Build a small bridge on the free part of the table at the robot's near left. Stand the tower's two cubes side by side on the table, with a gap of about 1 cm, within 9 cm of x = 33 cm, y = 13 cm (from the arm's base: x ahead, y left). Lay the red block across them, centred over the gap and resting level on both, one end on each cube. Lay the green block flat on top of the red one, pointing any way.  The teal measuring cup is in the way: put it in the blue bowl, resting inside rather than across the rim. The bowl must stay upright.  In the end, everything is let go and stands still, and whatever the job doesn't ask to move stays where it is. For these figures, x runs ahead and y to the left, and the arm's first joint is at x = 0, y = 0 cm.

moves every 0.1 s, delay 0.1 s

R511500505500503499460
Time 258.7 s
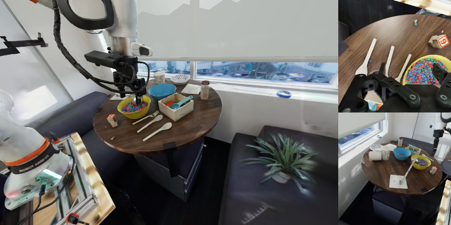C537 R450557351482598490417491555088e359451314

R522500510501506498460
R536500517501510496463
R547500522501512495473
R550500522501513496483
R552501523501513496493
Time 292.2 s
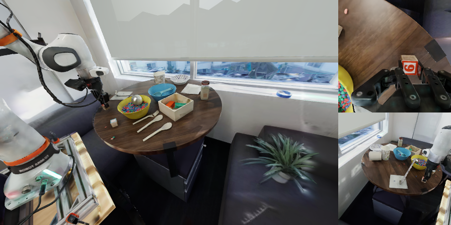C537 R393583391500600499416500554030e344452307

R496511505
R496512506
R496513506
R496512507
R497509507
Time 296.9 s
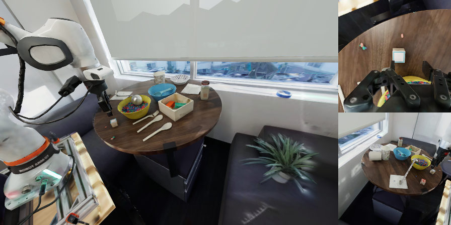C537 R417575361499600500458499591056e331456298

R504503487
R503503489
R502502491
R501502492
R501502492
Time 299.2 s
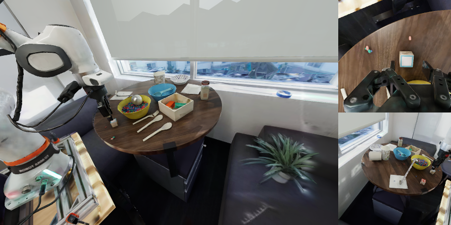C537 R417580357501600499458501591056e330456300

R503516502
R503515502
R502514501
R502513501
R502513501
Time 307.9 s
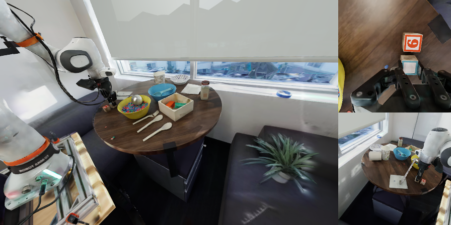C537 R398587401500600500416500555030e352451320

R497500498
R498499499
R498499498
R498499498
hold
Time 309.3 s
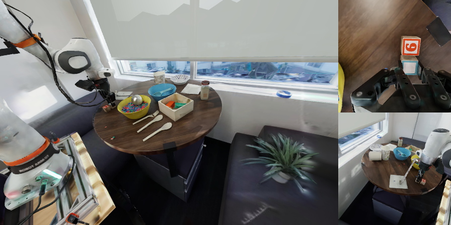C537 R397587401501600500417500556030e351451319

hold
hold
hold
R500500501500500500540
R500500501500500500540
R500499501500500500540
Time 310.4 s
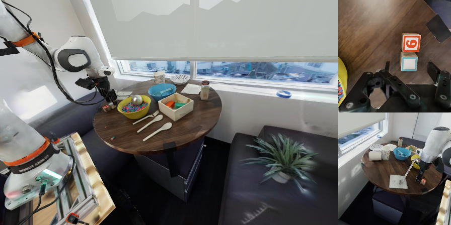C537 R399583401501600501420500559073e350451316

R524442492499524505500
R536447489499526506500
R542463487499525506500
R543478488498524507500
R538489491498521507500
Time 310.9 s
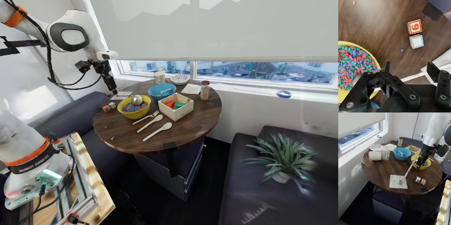C537 R413564398499600501441498580072e347451311

R537497494498520507500
R539501495498520507500
R537503496498518507500
R540503496498518508500
R541503497498519508500
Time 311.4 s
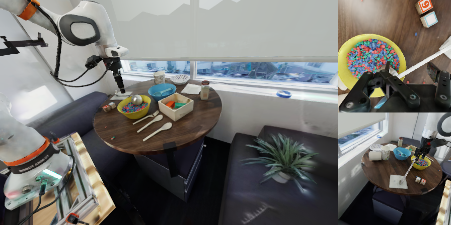C537 R428563394496600502462497592072e352451316

R539503498498518508500
R540503498499519508500
R542503498499519508500
R539503498499518507500
R541502498499519507500
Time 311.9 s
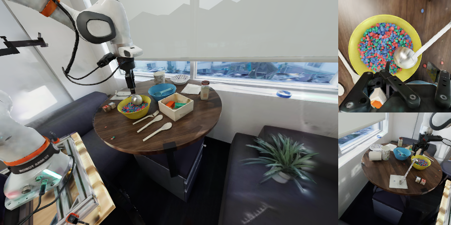C537 R445563391493600502484497599072e361451322

R542502498499520508500
R539502499500518508500
R541503499500519508500
R543504499500519508500
R540504499500518507500
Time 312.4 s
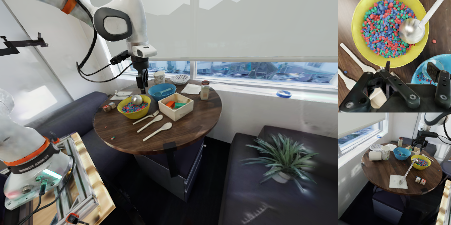C537 R461563387490599504508497600072e371453328

R542505500500518507500
R543507500501519508500
R540507500501518508500
R540510500501518508500
R537512501501517507500
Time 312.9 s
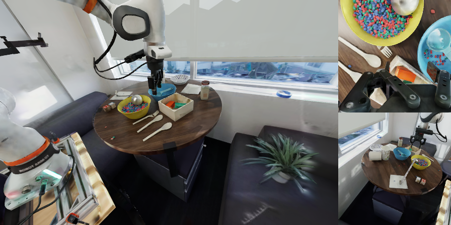C537 R477564384488599506531498595072e381457334

R533512503501515507500
R528511504501513506500
R518508505501509506500
R513508505502507506500
R510507505502505505500
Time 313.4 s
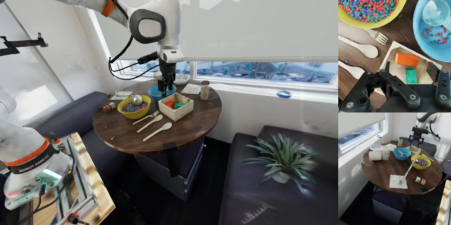C537 R487568383487599507545500589072e390462337

R509507505502504505500
R508507504502504505500
R507507505502504505500
R507507504503504505500
R506507504503503505500
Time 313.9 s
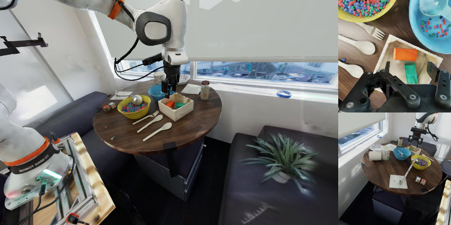C537 R491570382487599507548500587072e393464339

R505506504503503505500
R502505505502502505500
R500503506502501504500
R498502506502501504500
R497502506503501504500
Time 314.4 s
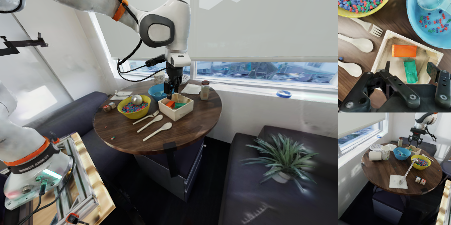C537 R493571382486599507550500587072e395466340

R497502506503501504500
R497502506503501504500
R498501505502501504500
R499501503
R500501502
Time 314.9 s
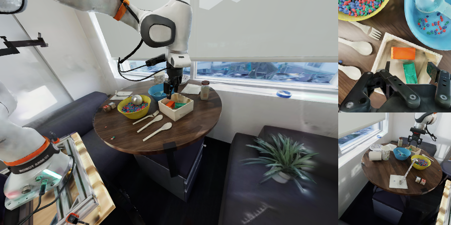C537 R492571383483598509551501586072e396466340

hold
hold
hold
hold
hold
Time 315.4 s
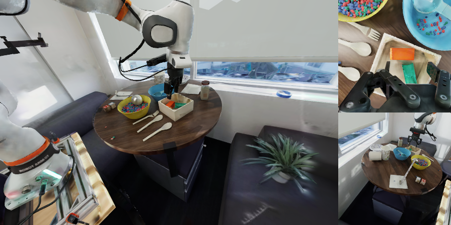C537 R493571383482598510551501586072e397467340

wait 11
R497506499
R495513499
R493519499
R493522499
R496522501
R499518501
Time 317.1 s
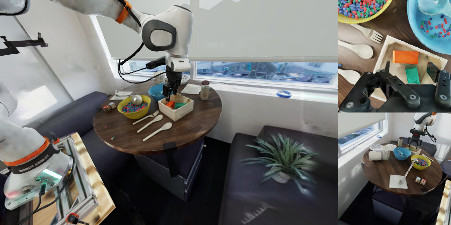C537 R490575383481598509551502586072e397467340

R500516502
R501515502
R501515502
R501516502
R501516502
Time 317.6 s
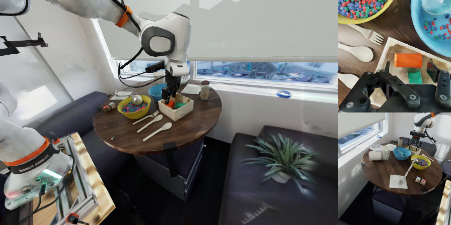C537 R489579382480598509551502586072e397467340

R502514502
R503511503
R503508503
R503507503
R503507503
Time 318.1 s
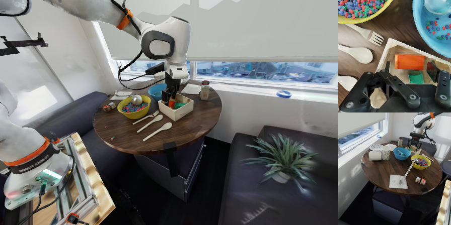C537 R488581382480598509551502586072e397467341

R503507502
R502506502
R501504501
R501502501
hold
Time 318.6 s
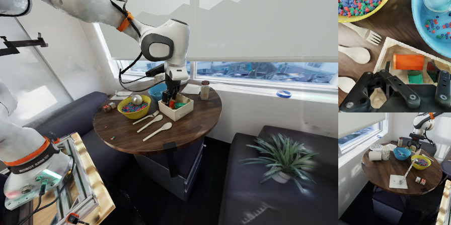C537 R489582383482598510551501586072e397468341

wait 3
R501502499
R501505499
R500507500
R500509500
R500511500
R500510499
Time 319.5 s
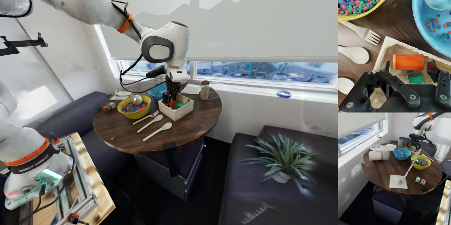C537 R489585383483598510551500586072e398468341

R500507499
R500504500
hold
hold
hold
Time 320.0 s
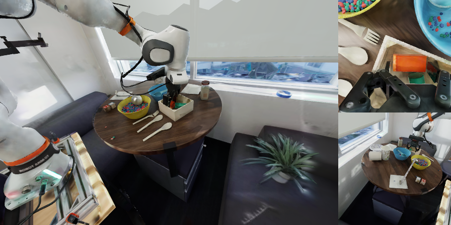C537 R489586383483598510551501586072e399469342

R500500500500500500460
R500500500500500500460
R500500500500500500460
R500500500500500500460
R500500500500500500460
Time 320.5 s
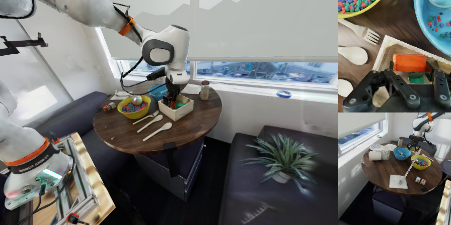C537 R489586383483598510551501586060e398469342

R500500500500500500460
R500488500
R500476500
R499455500
R498436499
R484428499
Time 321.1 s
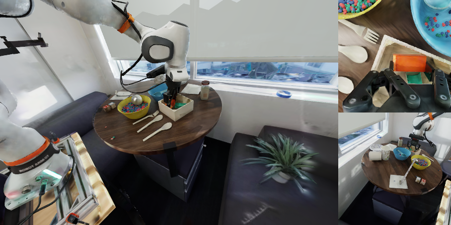C537 R490580384484598511551499586060e396466340

R470427497
R456445496497502501490
R447462495497502501490
R442478493496503501490
R440488491496503502490
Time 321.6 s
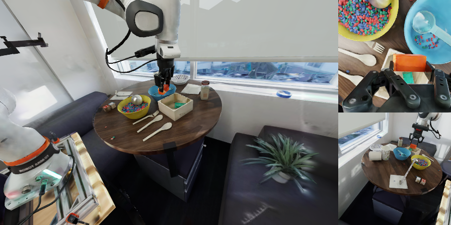C537 R479560386483598513551497586060e385459335

R441492491496503501490
R443494492497502500490
R444495493497502498490
R444495493497503498490
R444495493498503497490
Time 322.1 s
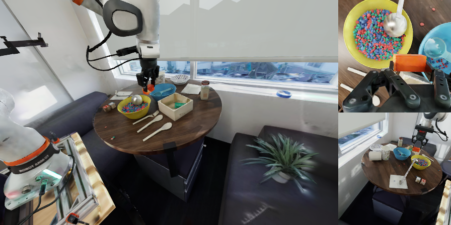C537 R460560386481597512552500586060e372454327

R445495493498503497490
R445495493498503497490
R446495493497503497490
R447497493497502497490
R448498493497502497490
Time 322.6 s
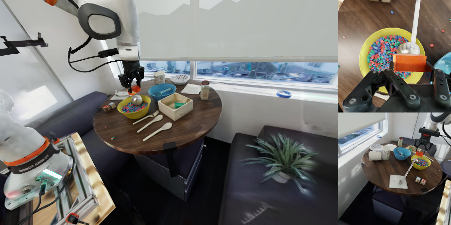C537 R441559387480597512553500585060e359451319

R449499493498503497490
R450502493498503497490
R450504494498503496490
R450506495498503497490
R452509496499503497490
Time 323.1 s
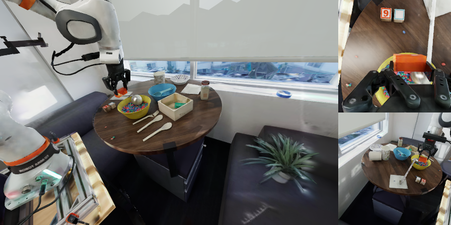C537 R422562387481598511553501585060e349451311

R457511497499504497490
R464511497500504497490
R471509497500504498490
R479505498500503498490
R484504498499503498490
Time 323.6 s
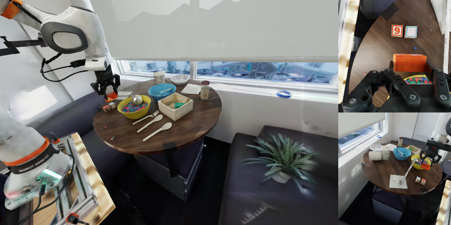C537 R409566387482598511554501584060e341452305

R487504499499503498490
R489504500499503498490
R490504500500503498490
R490503500500503498490
R490503500
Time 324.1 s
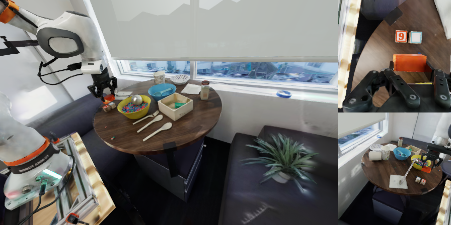C537 R405569387482598511555500584060e339453303

R490503500
R493501500
R495500500
R498498500
R499497500
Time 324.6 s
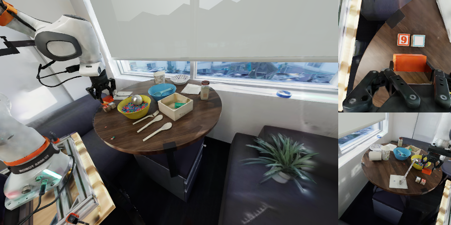C537 R403570386482598511555500584060e338453302

R499497500
R499497500
R499498500
hold
hold
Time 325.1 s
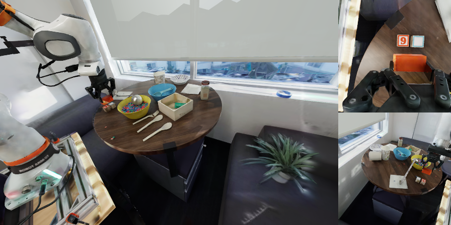C537 R402570387484598511556500583060e338454302

R501500498
R502500498
R502501499
R502501499
R502501499
hold
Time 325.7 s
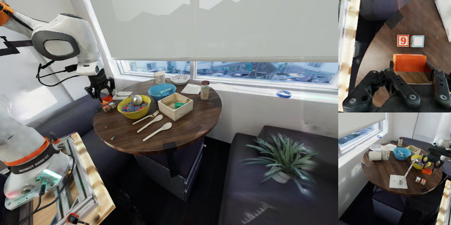C537 R402569387484598512557500582060e337454302

hold
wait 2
R495504507
R489507515
R485512521499501501490
R482514523
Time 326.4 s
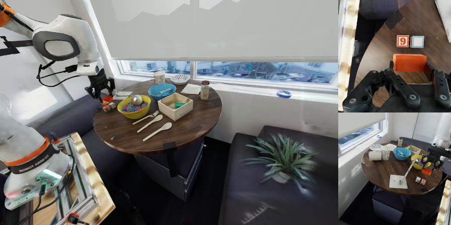C537 R401571388485598511556499583060e337454303

R483514522500502502490
R486512519501502502490
R489512515501502502490
R491511511
R492511509
